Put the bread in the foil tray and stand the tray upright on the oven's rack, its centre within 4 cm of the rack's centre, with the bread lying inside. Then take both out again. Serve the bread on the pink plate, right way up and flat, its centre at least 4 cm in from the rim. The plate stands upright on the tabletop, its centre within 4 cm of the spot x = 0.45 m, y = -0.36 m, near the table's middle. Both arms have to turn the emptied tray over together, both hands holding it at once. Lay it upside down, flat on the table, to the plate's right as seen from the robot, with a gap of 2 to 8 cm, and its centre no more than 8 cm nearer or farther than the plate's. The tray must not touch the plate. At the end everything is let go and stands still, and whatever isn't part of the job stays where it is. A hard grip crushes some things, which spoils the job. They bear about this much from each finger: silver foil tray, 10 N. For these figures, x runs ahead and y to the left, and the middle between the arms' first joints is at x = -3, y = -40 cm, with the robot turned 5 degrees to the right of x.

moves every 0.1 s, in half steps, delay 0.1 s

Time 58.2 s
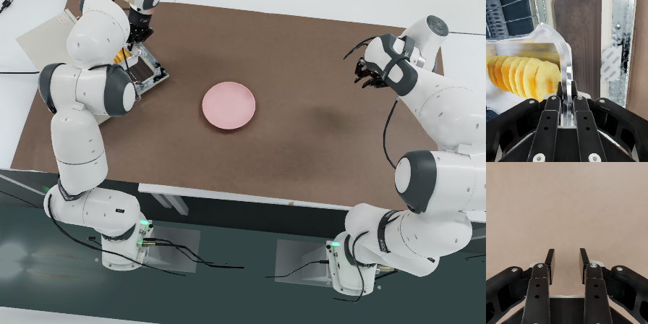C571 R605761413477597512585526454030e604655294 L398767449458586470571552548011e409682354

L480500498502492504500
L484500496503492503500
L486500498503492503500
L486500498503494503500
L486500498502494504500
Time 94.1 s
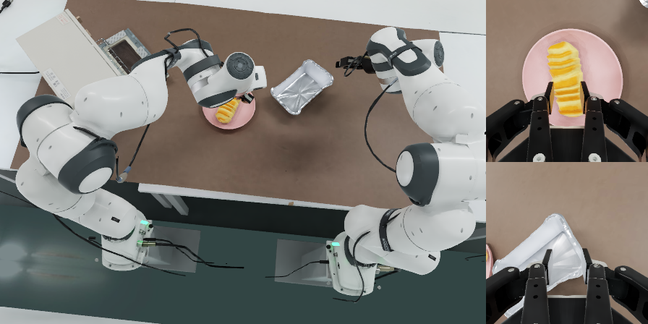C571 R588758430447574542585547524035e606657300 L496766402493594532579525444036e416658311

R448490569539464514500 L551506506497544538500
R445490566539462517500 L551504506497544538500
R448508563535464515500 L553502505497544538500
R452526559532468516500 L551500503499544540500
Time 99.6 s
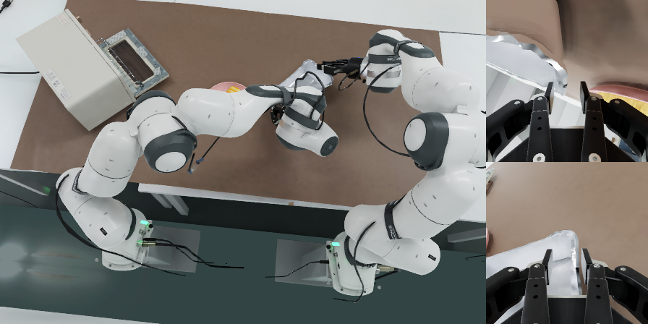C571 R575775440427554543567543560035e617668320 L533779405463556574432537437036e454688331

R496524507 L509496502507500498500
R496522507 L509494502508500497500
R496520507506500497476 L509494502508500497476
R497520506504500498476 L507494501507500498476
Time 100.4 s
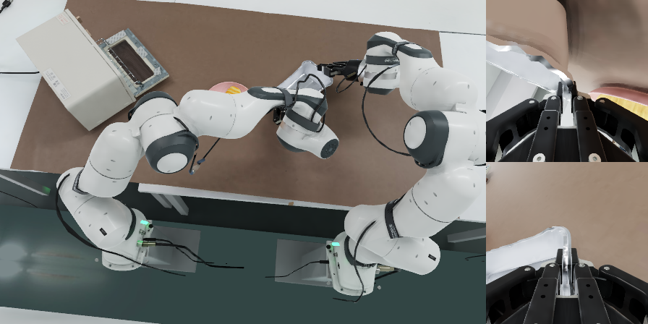C571 R575778441428554544568541561011e618669322 L535779406464554576432540439012e455688331

L499498504
L497498503
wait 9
R501500499499500501506 L500500500499500499505
R501500499499500501506 L500500500499500499505
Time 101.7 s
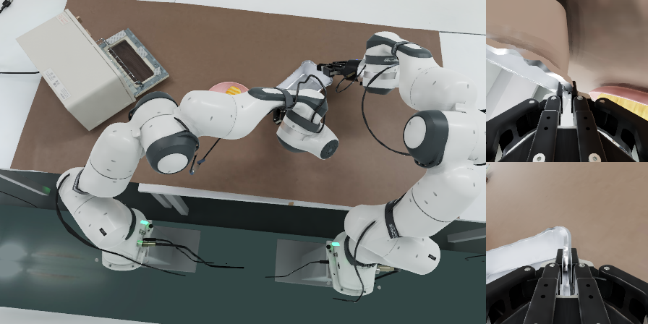C571 R575778441428554544568540561011e618669322 L535779406463553576432540439012e455689331

R501500499499500501505 L500500500499500499505
R506496500
R509494502
R509492502
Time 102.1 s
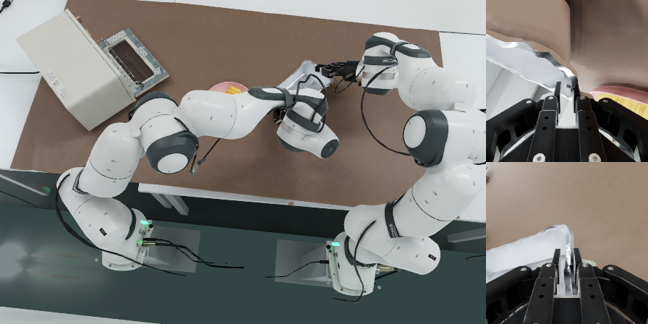C571 R574779441428554544568541561017e618670323 L535779406463553576432540439017e455689331

R509492502 L500504497
R509492502 L500504497
R508494500 L500504497
R507494498 L500504497
R503496497500500500494 L500502497500500500494
R500496497500500500494 L498502496500500500494
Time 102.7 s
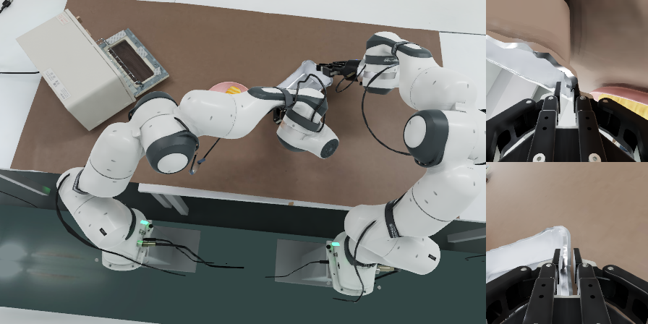C571 R575779441428554544568541561017e618670323 L535779406464554576432540439017e455689331

R498496496500500500495 L498502496500500500494
R498496496 L499500499
R497496494
R497496494
R497496494
R497498494
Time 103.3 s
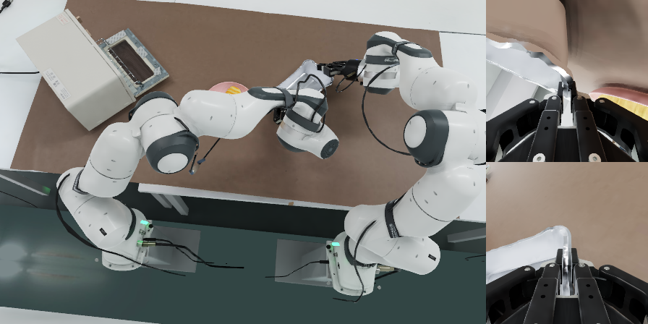C571 R575779441428554544568541561011e618670322 L535779406464554576432540439011e455689331

R497498494
R498500496
R498502496
R498502496
R498502496
R498502496
R498504496
R498504496
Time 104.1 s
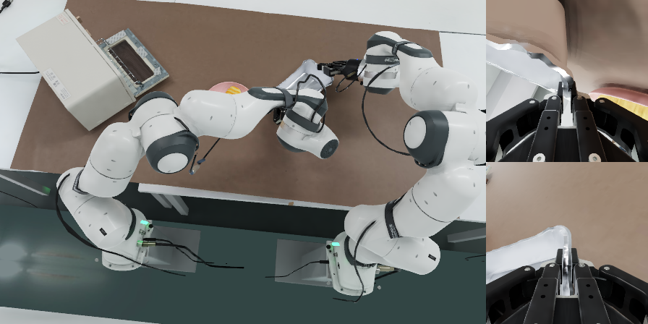C571 R575778441428554545568541561011e618669322 L535779406464554576432540439011e455689331

R497504497
R499502499
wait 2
L500498500500500500505
L500498500500500500505
L500498500500500500505
R502496504
R500496506
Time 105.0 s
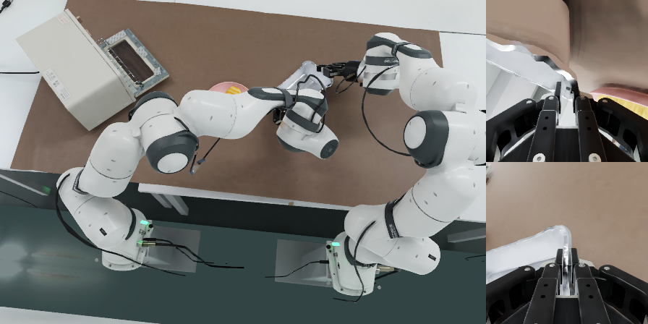C571 R575779440428554544568541561012e618669322 L535779406464554576432540439016e455689331

R500496506
R500496506
R500496506
R500498506
R502498504
R502500504 L500500500500500500495
R502500504 L500500500500500500495
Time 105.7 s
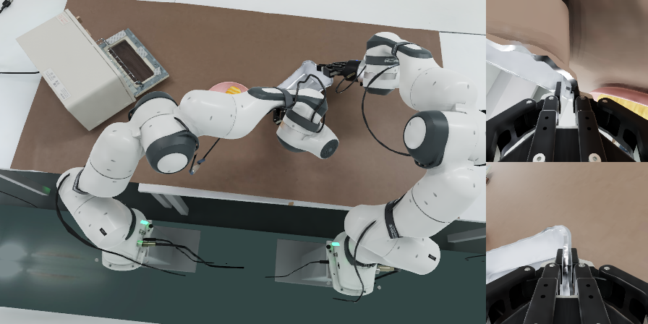C571 R575778440428554544568541561012e618669322 L535779406464554576432540439016e455689331

R502500504 L500500500500500500495
hold
hold
hold
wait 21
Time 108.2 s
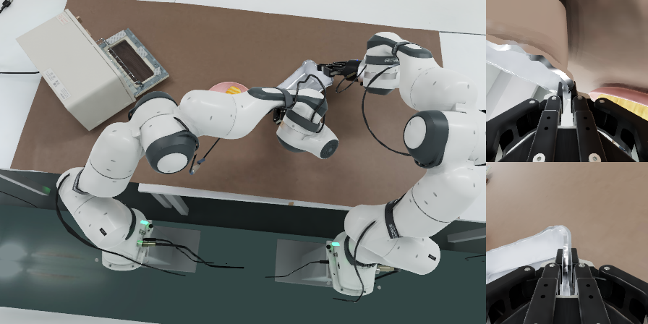C571 R575778441428554544568541561012e618669322 L535779406464554576432540439011e455688331

R499500501500498500506
R499500501500498500506
R499500501500498500506
hold
R504498501
